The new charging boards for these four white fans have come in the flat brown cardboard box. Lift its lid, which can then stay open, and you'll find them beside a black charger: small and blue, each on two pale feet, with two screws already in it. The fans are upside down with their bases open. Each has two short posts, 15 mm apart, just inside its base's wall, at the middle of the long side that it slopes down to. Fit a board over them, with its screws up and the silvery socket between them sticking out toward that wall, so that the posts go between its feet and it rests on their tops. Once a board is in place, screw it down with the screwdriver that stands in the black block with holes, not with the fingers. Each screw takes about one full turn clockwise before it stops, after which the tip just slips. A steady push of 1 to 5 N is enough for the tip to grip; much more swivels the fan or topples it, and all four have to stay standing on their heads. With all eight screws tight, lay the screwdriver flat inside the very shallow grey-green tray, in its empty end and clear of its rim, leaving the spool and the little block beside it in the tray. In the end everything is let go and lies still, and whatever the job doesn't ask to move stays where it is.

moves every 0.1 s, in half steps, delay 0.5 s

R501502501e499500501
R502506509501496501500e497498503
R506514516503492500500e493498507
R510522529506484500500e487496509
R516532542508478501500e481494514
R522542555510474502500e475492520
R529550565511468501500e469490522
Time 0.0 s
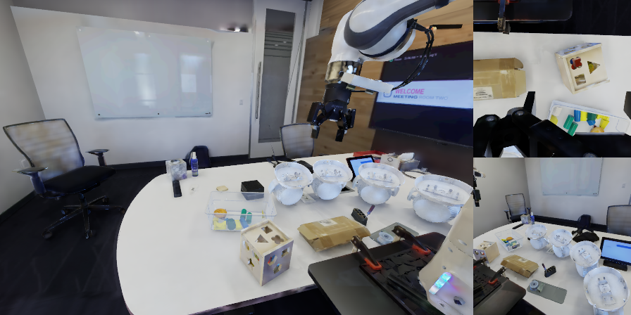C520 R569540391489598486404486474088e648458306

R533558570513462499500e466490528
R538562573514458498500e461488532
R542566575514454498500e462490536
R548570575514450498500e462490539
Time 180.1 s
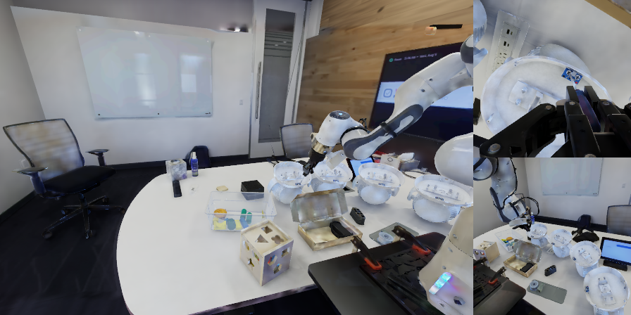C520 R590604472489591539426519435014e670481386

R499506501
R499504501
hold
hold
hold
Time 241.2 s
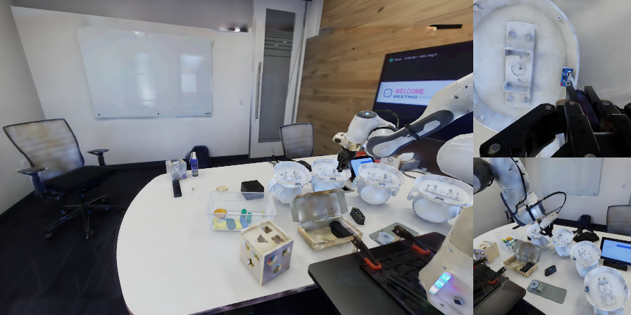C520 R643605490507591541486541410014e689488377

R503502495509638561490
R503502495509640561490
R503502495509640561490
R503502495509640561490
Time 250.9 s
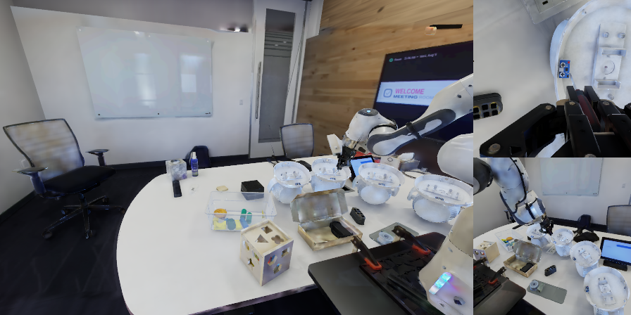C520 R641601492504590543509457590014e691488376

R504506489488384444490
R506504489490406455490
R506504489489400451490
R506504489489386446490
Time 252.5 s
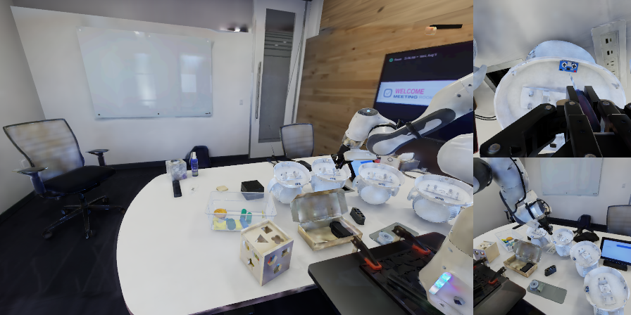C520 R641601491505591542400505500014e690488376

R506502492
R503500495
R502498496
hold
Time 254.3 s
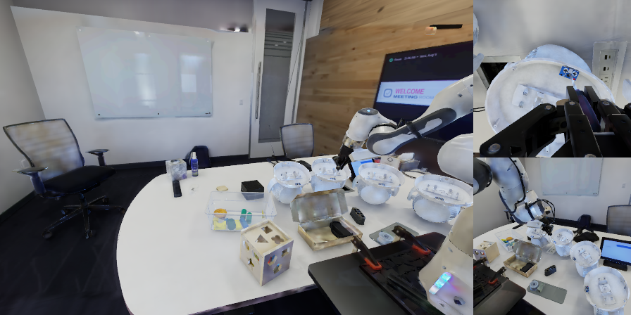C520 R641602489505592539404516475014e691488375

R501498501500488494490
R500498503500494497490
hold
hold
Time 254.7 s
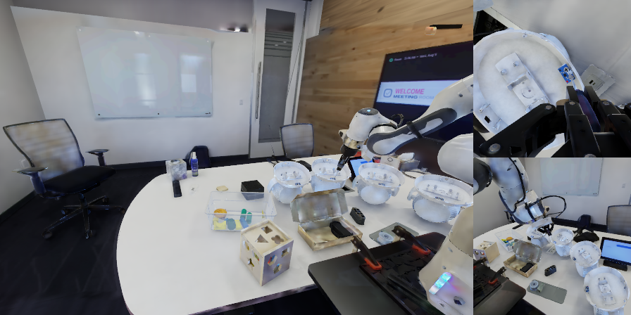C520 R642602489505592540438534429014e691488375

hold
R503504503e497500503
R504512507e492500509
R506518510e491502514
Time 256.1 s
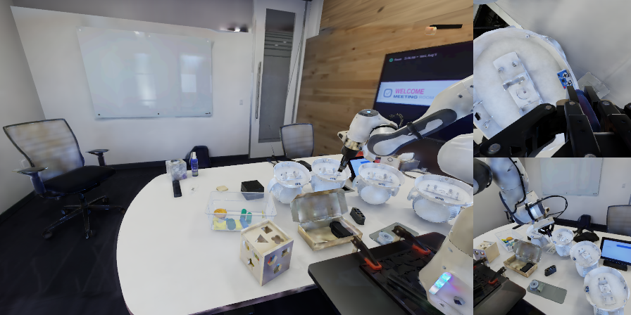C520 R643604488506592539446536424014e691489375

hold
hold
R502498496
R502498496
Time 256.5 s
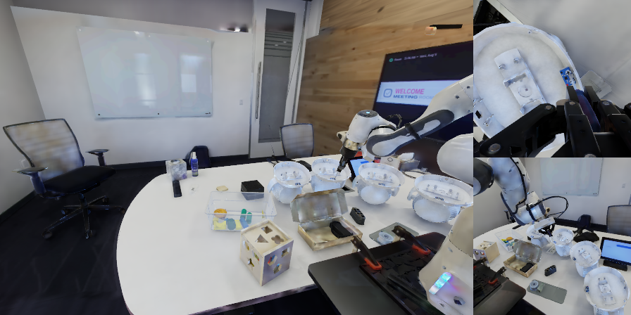C520 R643604490505592540446536424014e690489377

R502498496
R502498496
R502498496
R502498496
R501502499
R501506499
R501506499
R500506500
R499504501
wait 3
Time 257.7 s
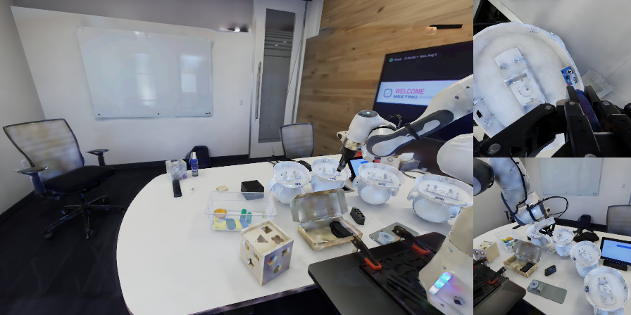C520 R643605490505592540446536424014e690489377

hold
R499502501505542517490
R500502500508582536490
R500502500507614550490
R501502499508628557490
R501502499508634560490
R501502499508638560490
R501502499509640561490
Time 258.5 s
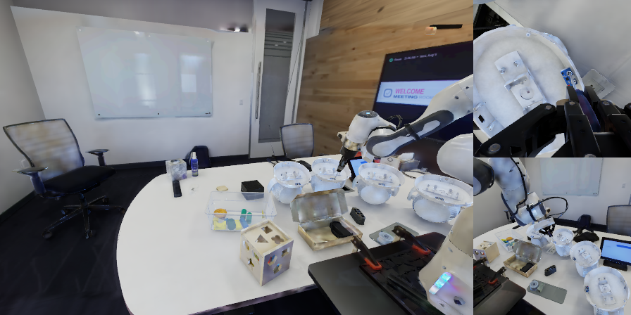C520 R643605490505592540437534430014e690489377

R501502499509642561490
R503502497508644563490
R503502497509646564490
R504502499509648564490
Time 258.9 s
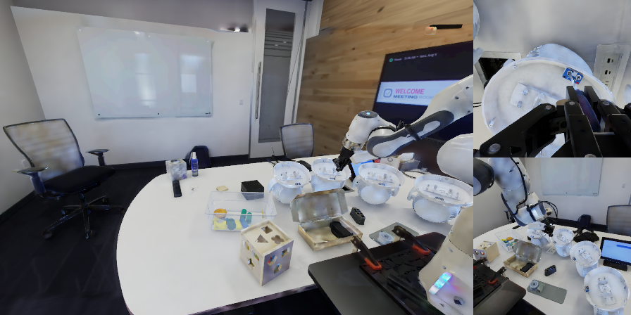C520 R643605491505591540402513484014e690489377

R504502499507650566490
R504502499509652567490
R504502499509654567490
R504502499506614549490
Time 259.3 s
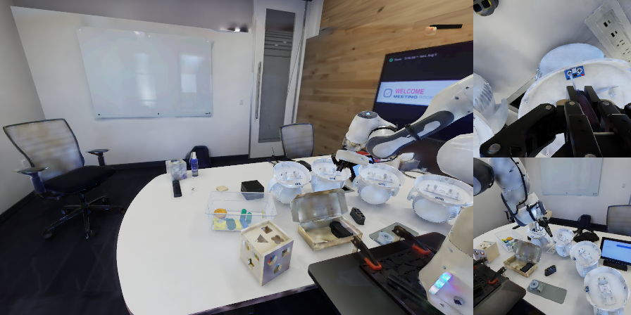C520 R642605491505591541420480556014e690489377

R504502499504576531490
R504478489500538516490
R501456477500518506490
R500462482497504500490
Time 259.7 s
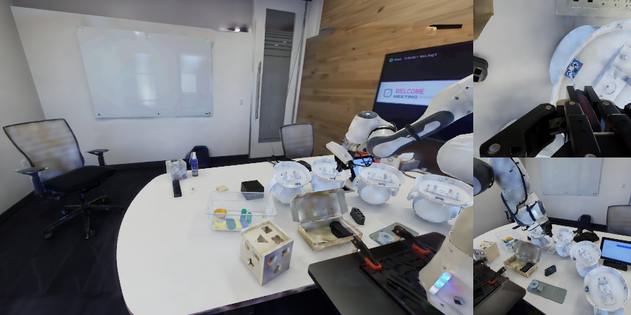C520 R642605491505591541481461590014e690489377

R500476484496494496490
R501494489496486493490
R499506493495480491490
R499510496495482494490
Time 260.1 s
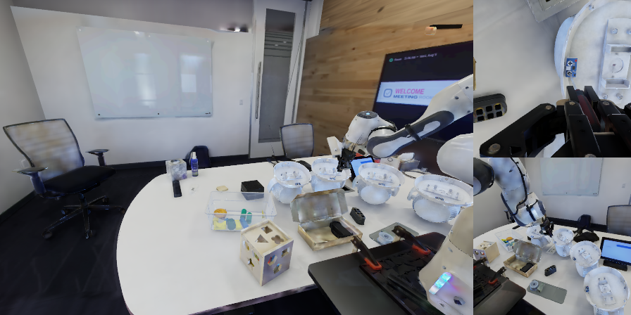C520 R642604491505591541513459590014e690489377

R499508496492444475490
R499508496491410460490
R500506497491420465490
R500506497490404458490
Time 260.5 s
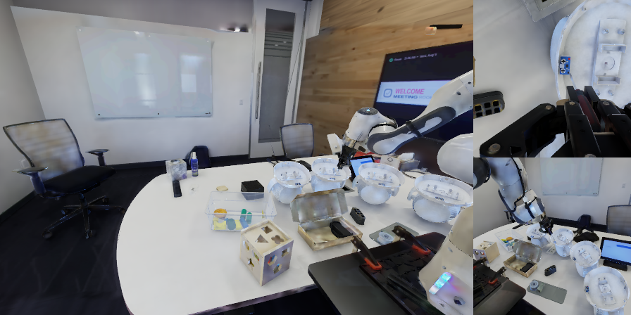C520 R642600491506591542511458590014e689486375

R500506497490392453490
R500506497491410460490
R500506497490400455490
R500506497490390453490
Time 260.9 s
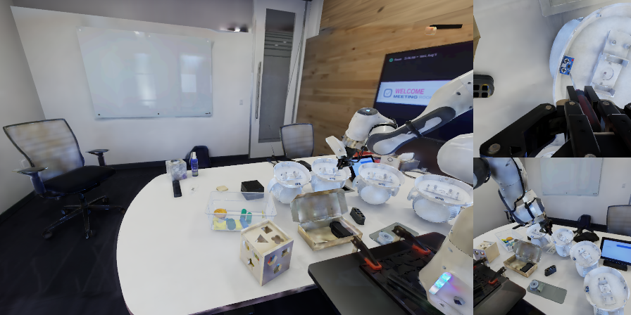C520 R642601490506591542482460590014e689486375

R501506499491410460490
R501506499490400455490
R501506499490390453490
R501506499491408460490
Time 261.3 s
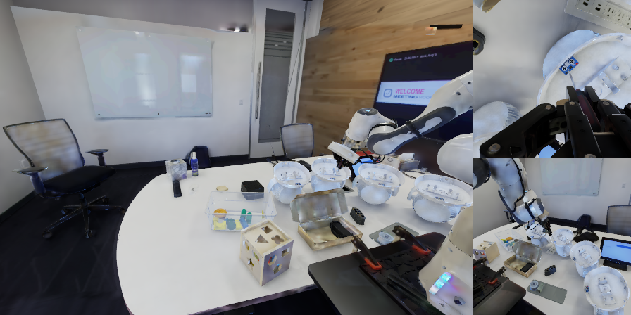C520 R642601490506591542431474567014e689486375

R501506499493442477490
R501506499495470488490
R501506499496484496490
R501506499496492498490
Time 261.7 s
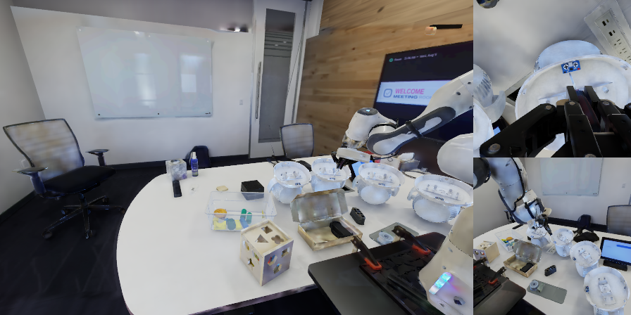C520 R642601490506591541405493531014e689486375

R501506499497494500490
R501506499
R503504500
R503504500
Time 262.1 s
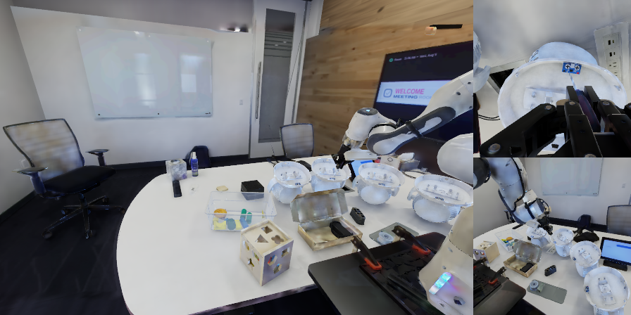C520 R642601490506591542400506502014e689486375

hold
hold
R500496503
R500496503
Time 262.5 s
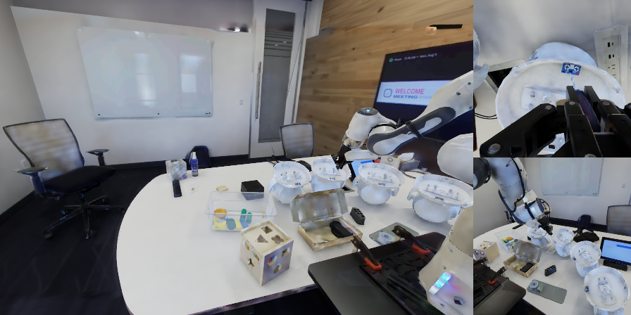C520 R641601490506591541400507499014e689486375

hold
hold
hold
hold
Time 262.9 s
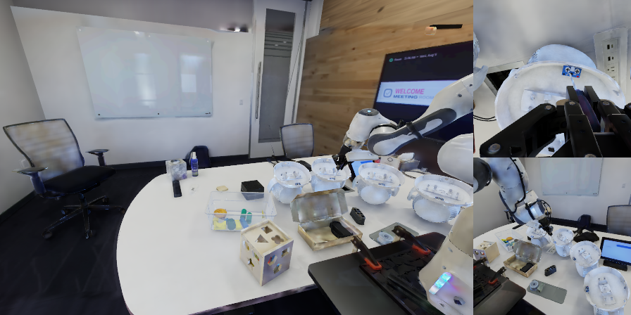C520 R642602490505591541400506498014e690488375

R508476485
R514452474
R526448466499504499490
R538458461497506497490
R539474460496508496490
R532484464498506494490
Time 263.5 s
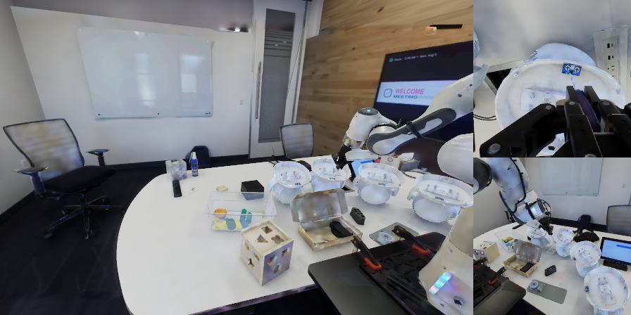C520 R642601490505591541400506498014e691488374

R526488469499506496490
R521488473499504496490
R518488476
R520488477500504497490
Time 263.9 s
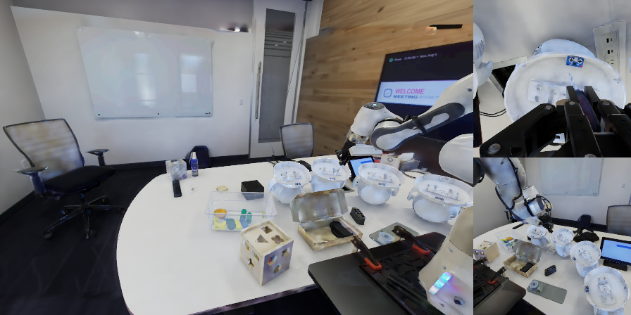C520 R645595489504591541400504500014e692486370

R518488478500504497490
R514490480
R508492482
R502492485
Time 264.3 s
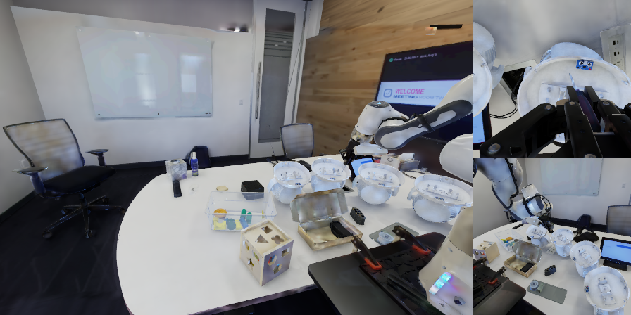C520 R649593486505591540400505503014e693483366

R501494486
R501494489
R502494490
R502494493
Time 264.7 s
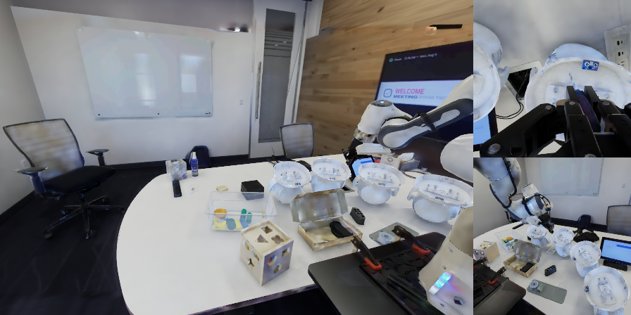C520 R651593485506591540400505504014e693482365

R502496496
hold
hold
hold
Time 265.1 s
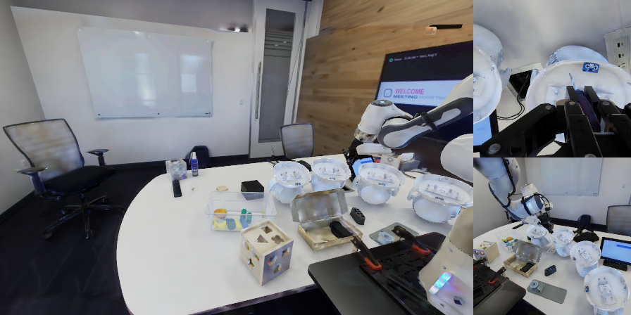C520 R651592484507592540400506504014e692481364

R498504504
R498504504
R498504504
R498502504
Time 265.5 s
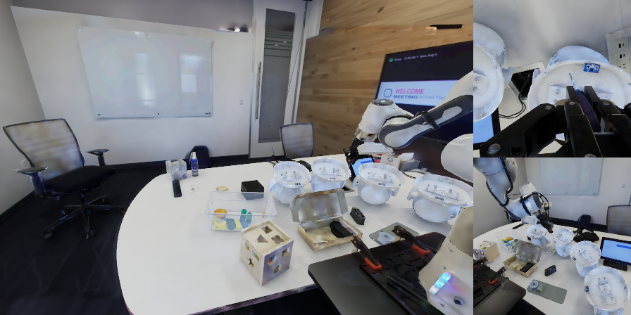C520 R651591483508591540400507504014e690479363

R497502503
R496502504
R558512505500512503490e526518490
R695536493501536504490e571548453
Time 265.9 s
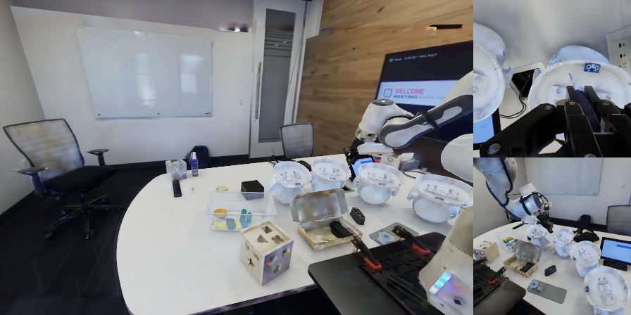C520 R652591483508591540400507504014e690479363

R822564466502558506490e609578412
R774556465502548506490e601576418
R727558454502540509490e597582422
R605540479502520509490e564562457
R538520501501508504490
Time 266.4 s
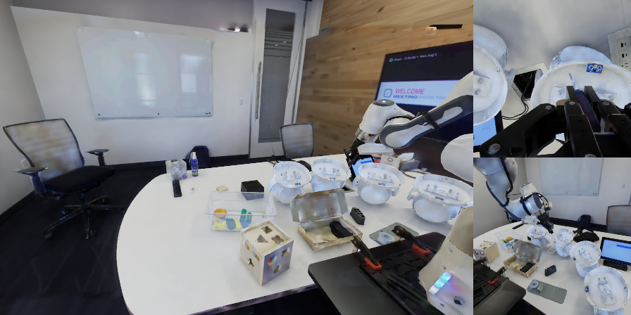C520 R655592483509591540401506508014e692480362

R503506513
R496500514
R499498511
R504498510
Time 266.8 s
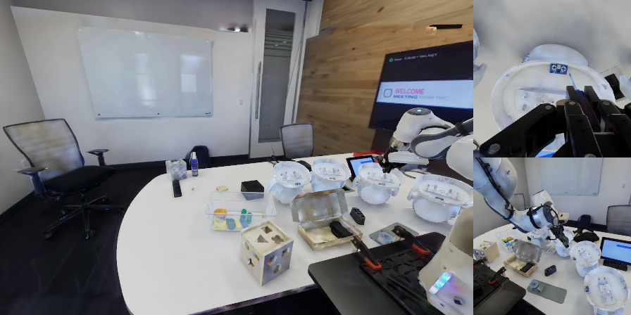C520 R697600475517591537406504534014e702486351

R505500506
R504500504
hold
hold
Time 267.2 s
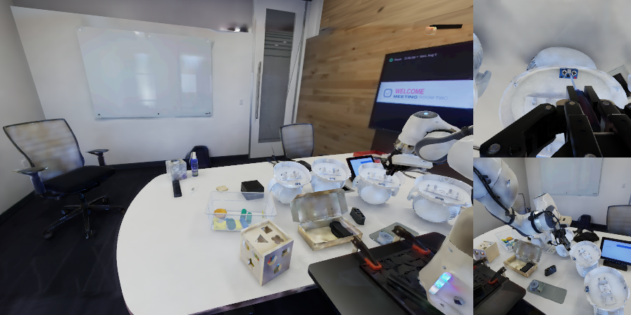C520 R699602475515591538407501536014e705489349

hold
hold
hold
hold
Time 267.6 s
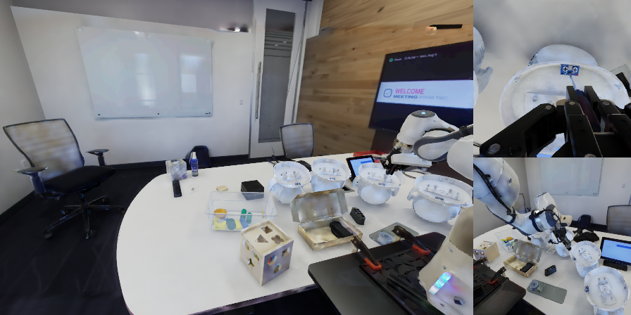C520 R700602476517591537407503535014e705490350

hold
R496500498499488496490
R489500499496478493490
R486502499495472491490
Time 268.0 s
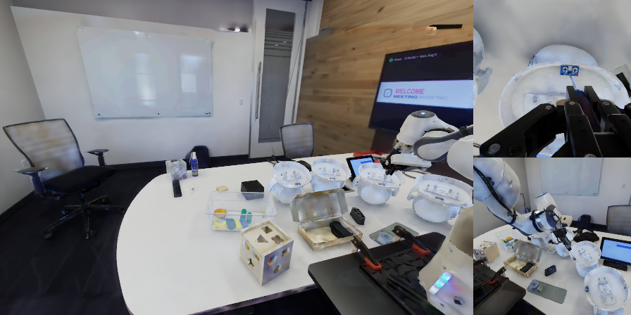C520 R700602476517591537407503535014e706491350

R486502499487436477490
R489504496481402461490
R493504495475376450490
R495504494473364446490
R496504496472358444490
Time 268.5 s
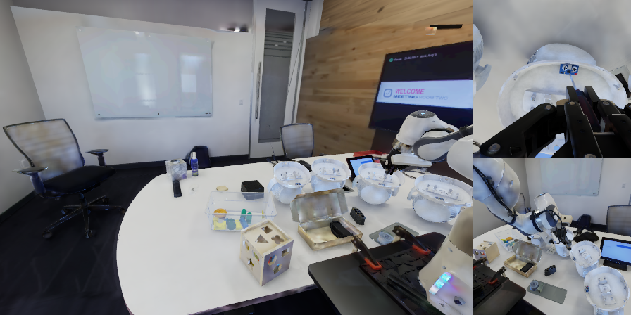C520 R700602477517591537405505532014e706491350

R496502496472360444490
R495502497480394459490
R495502497480394459490
R495502497477384456490
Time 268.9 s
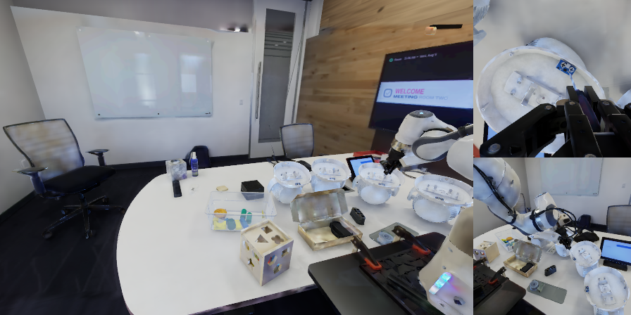C520 R699602477517591537404524486014e706491350

R495502497473368449490
R495502497473362446490
R493502498472358444490
R493502498472356444490
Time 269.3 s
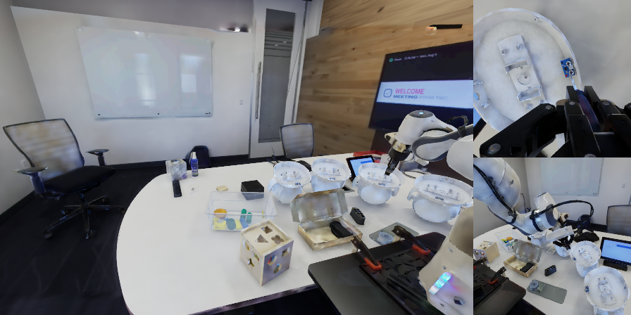C520 R699602477518591537439540431014e706491350

R492502497471356443490
R492502497471354443490
R492502497471354443490
R492502497471354443490
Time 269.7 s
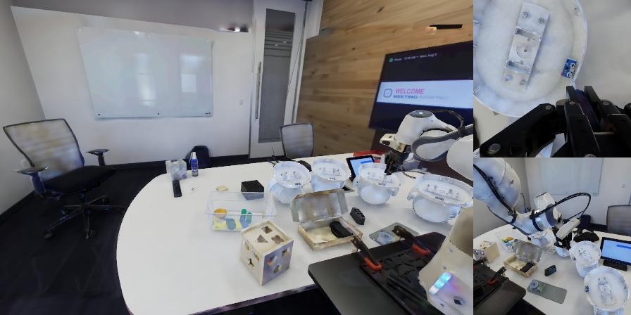C520 R699602477518591537503538407014e706491350

R492502497471354443490
R492502497471354443490
R492504497480394459490
R493504495487436477490
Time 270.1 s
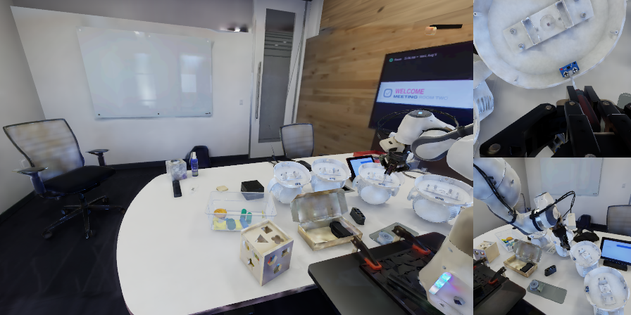C520 R699602477518591537572514432014e706491351

R493504495494468490490
R493504495496482496490
R493504495497490500490
R493504495497492500490
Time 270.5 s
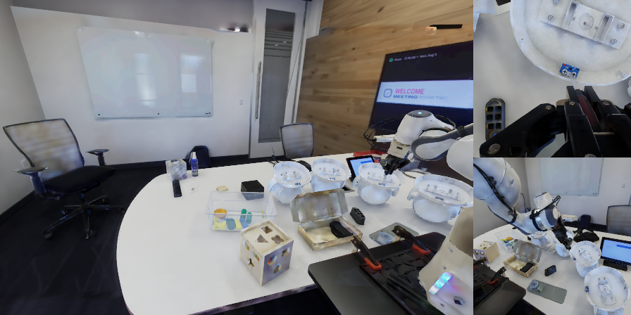C520 R699602477518591537598483494014e706491351

R493504495
R493504495
R495502497
R496502496
